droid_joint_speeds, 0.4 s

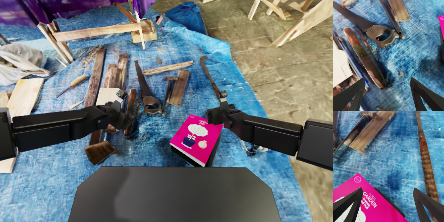R joints -35 37 83 -80 -70 -32 8, 569 -201 161, 67 17 -72, 25 -97 0, 79. L joints 42 -48 -91 93 64 19 -19, 520 197 209, 50 -34 -79, -56 -83 0, 69. Torso joints 325. Base. Camera 217 23 769, 50 0 -87, 1 -100 0

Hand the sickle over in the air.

[0.00, 0.00, 0.00, 0.00, 0.00, 0.00, 0.00, 0.20, 0.00, 0.00, 0.00, 0.00, 0.00, 0.00, 0.00, 0.30, 0.000, 0.000, -0.051, 0.000]
